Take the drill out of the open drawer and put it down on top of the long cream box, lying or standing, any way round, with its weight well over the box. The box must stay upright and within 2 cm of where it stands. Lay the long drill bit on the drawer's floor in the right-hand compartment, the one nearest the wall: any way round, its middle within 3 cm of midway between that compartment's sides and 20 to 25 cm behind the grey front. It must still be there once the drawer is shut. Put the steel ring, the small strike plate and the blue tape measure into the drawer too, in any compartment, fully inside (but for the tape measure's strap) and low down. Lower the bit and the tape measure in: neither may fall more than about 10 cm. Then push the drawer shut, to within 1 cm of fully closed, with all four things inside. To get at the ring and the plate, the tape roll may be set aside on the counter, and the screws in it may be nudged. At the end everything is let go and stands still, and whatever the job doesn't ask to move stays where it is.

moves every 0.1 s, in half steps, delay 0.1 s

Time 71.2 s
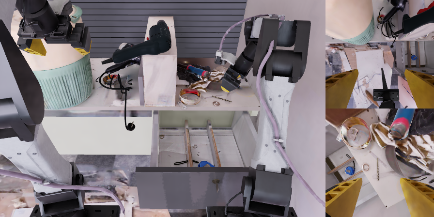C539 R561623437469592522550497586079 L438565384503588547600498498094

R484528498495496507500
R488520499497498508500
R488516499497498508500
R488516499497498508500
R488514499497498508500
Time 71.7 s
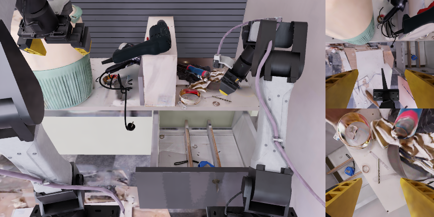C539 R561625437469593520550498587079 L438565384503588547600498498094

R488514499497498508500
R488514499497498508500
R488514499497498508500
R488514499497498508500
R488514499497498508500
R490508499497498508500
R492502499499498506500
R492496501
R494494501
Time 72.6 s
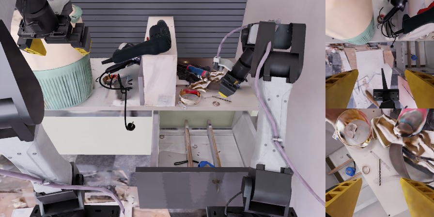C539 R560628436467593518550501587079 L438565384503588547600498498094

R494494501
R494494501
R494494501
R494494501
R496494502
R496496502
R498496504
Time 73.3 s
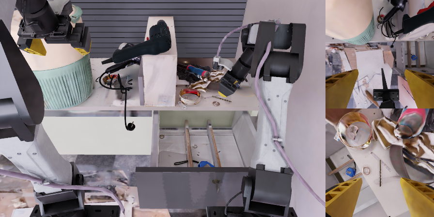C539 R559628436466592518550501587079 L438565384503588547600498498094

R500496502
hold
R500496502
R500506502504500498460
R498516500508500499460
R497544492502500498467
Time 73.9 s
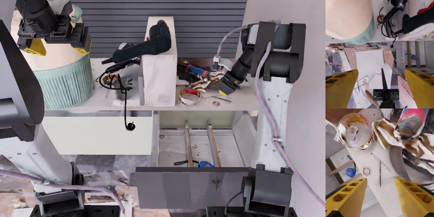C539 R559629437465592520549500587049 L438565384503588547600498498094

R498558486496500500484
R499542494498500500493
R499536494
R499528494
R499518494
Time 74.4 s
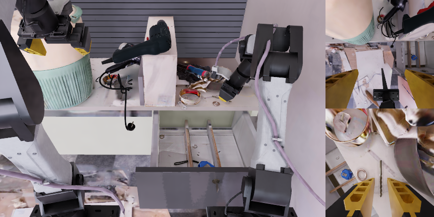C539 R559637436465592519549501587025 L438565384503588547600498498094

R498512496
R500510496
R500510496
R498510496
R500510496
R498510496
R498510496
R500510496
R498510496
R498510496
R500510496
R500510496
R500510496
R500510496
R498510496
R498508496
R501508494
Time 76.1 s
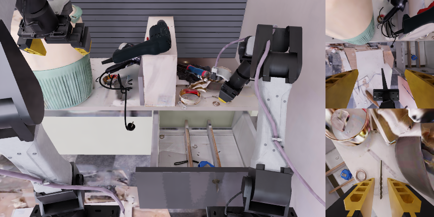C539 R559638436465592519549501587025 L438565384503588547600498498094

R501508494
R499508494
R501508494
R501508494
R501508494
R499508494
R501508494498500498476
R501508494498500498476
R499508490496500500494
R499508490
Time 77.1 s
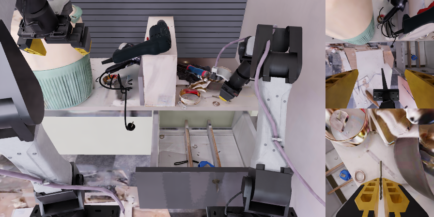C539 R559638437465591520549500587005 L438565384503588547600498498094

R499508490
R499508490
R499508490
R499508490
R499508490
R499508490
R499508490
R499508490
R499508490
R501508490
R502460500500500498496
R501412510504500496496
R506388501506510497496
R510378499515518494496
R516400462515546492496
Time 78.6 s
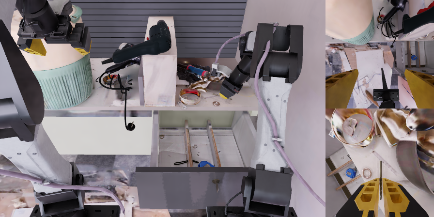C539 R558633435464592517550504587005 L438565384503588547600498498094

R522420430517572488496
R527442406513592489496
R530458397507602491496
R532470397505608493496
R536478399507610491496
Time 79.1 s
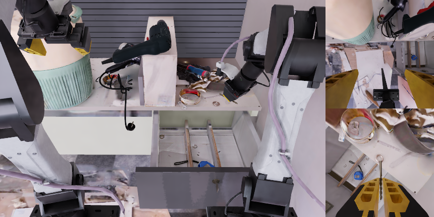C539 R559626415484592537584494553005 L438565384503588547600498498094

R540510410509606491496
R545540421511602491496
R544594449505576493496
R543630473501552494496
R535644494498530496496
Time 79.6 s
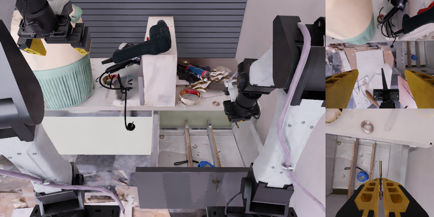C539 R562638401505590544599490509005 L438565384503588547600498498094

R525652491492518497496
R519632514498512496496
R518614540503510494496
R518594550504508496496
R521574565508506497496
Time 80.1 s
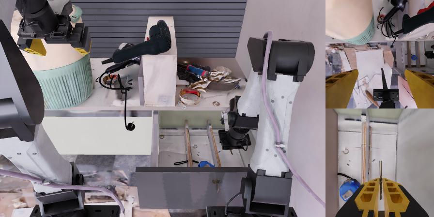C539 R563671401507592539600491503005 L438565384503588547600498498094

R521550567511508495496
R517540560509508495496
R517528542505508494496
R517522528503508492496
R515506524505508493496
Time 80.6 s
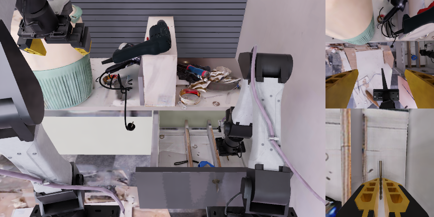C539 R564685406507592539600491503005 L438565384503588547600498498094

R515494524507508493496
R515488526509508493496
R515488526507508493496
R513488524507506495496
R513488524507506495496
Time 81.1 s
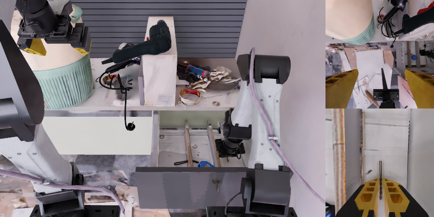C539 R564687406508592539599490502005 L438565384503588547600498498094

R513488524507506495496
R513488524507506495496
R513488524507506495496
R513488524507506495496
R512490521505506494496
R510492515504504496496
R505494509
R504496504
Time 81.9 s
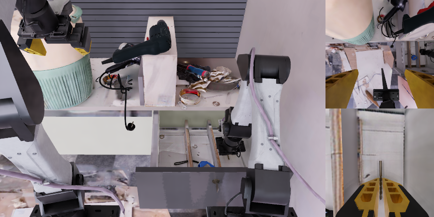C539 R566686409511591540599488500005 L438565384503588547600498498094

R504496504
R504496504
R504496504
R504496504
R504496504
R502496504
R502496504
R502496504
R502498502
R502498504
R500498502
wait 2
R500498502500500500518
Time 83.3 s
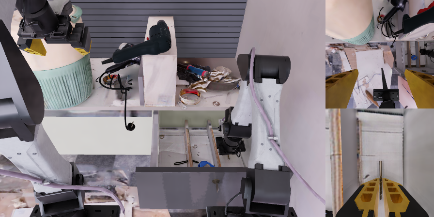C539 R566686409511591541599488500005 L438565384503588547600498498094

R500498502500500500518
R500498502500500500513
hold
hold
hold
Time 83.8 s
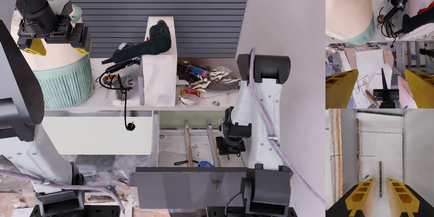C539 R566686409511591541599488500022 L438565384503588547600498498094

R501462492
R500428484504500500500
R499382472506500503500
R500358468508500503500
R496350463505500507500
R492350465503500510500
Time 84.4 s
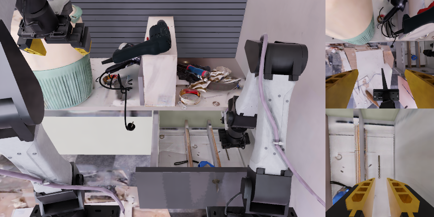C539 R565668403511591540599488500022 L438565384503588547600498498094

R484344484503500512500
R475336505507500513500
R464338536508500515500
R453338557508500515500
R442360570504498517500
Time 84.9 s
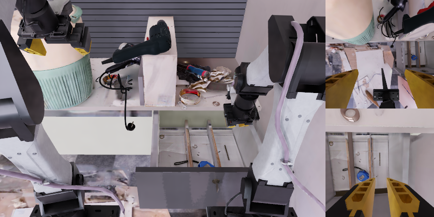C539 R563637400507594534600493499022 L438565384503588547600498498094

R441380576500500518500
R453410595500502514500
R464446607499502512500
R473496596499500510500
R477526582501498508500
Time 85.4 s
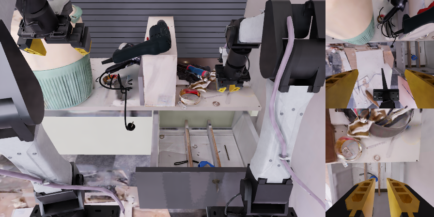C539 R554615421502594535600499499022 L438565384503588547600498498094

R481552544497498506500
R482564520496500504500
R483556504
R486552496494500499500
R489544489492500501500
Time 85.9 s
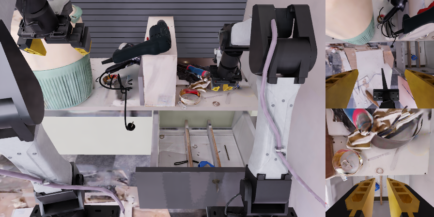C539 R552622428501593536600500499022 L438565384503588547600498498094

R493536487492498501500
R497526488492500501500
R497524490494500499500
R497524490494498499500
R497524490494498499500
R497524490494498499500
R497524490494498501500
R497524490494498501500
R497524490494498499500
R497524490494498499500
R497524490494498501500
R497524490494498501500
R497524490494498499500
R497524490494498499500
R497524490494498501500
R497524490494498501500
R497524490494498499500
R497524490494498499500
R497524490494498501500
R497524490494498501500
R497524490494498499500
R497524490494498499500
R497524490494498499500
R497524490494498501500
R497544490494498501524
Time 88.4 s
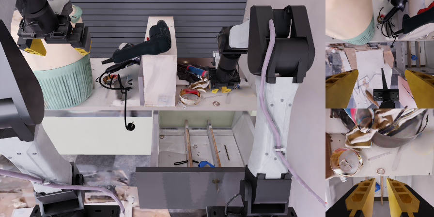C539 R552624428501594535600500498022 L438565384503588547600498498094

R497560494494498499524
R497572492494498501511
R497574488492498501500
R497566488492498501500
R497560490494498499500
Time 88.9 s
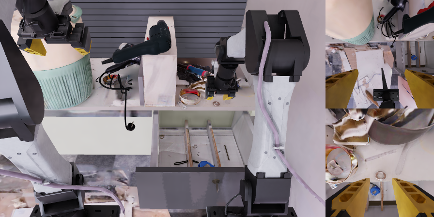C539 R552633428501594535600500498046 L438565384503588547600498498094

R497550490
R497542488
R497530488
R497524488
R498524486494498501500
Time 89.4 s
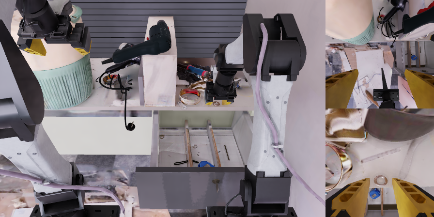C539 R552638429501594535600500498046 L438565384503588547600498498094

R498524486494498501500
R498526486494498501500
R498526486494498501500
R498526484492498501500
R496526483492498501500
R498524484492498501500
R498524484492498501500
R498524484492498501500
R498524484492498501500
R498526484492498501500
R498524486492498501460
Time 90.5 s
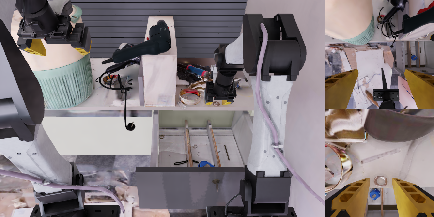C539 R552638429501593536600500498046 L438565384503588547600498498094

R498524486492498501460
R500524484492500499476
R498524484492500499476
R500524484492500499476
R500524484492500499490
R498524484492500499490
R500524484492500499490
R500524484492500499490
R500524484492498499490
R498524484492498499490
R498524484492500499490
R500524484492500499490
R500524484492500499490
R500524484492500499490
R500524484492500499490
R500524484492500499490
R503474494496500500490
R506426505502500500490
R499402490504500500490
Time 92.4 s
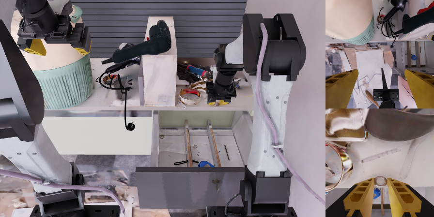C539 R551638428501595532600500498025 L438565384503588547600498498094

R492384481510500499490
R472388445518500500490
R452408408522500500490
R433448378516500504490
R428476373511502505490
